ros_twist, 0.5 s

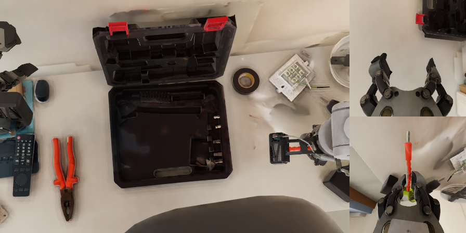R 307 -325 78, 3 0 -100, 99 -12 3, 13. L 505 256 376, 67 -72 -18, -26 0 -97, 96. Camera 189 20 1020, 24 -3 -97, -11 -99 0

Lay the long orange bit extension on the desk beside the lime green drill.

right_twist: {linear: {x: -0.008, y: -0.020, z: -0.072}, angular: {x: 0.00, y: 0.00, z: 0.00}}
right_gripper: {position: 0.000}
left_twist: {linear: {x: 0.000, y: 0.000, z: 0.000}, angular: {x: 0.00, y: 0.00, z: 0.00}}
left_gripper: {position: 0.095}
